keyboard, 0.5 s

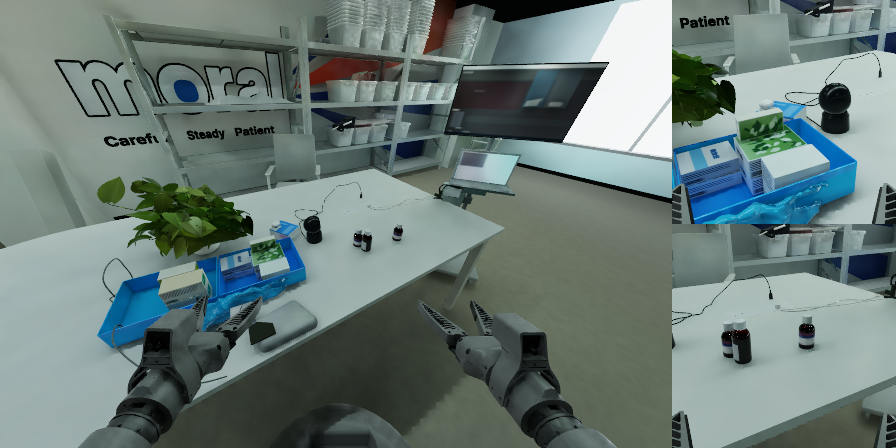R 274 438 304, -2 34 94, 100 1 2, 119. L -243 426 304, -2 33 95, 100 3 1, 119. Base. Camera 657, 1 55 83, 100 -1 0

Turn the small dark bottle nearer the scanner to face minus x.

R> x1 B 22 -12 1.8
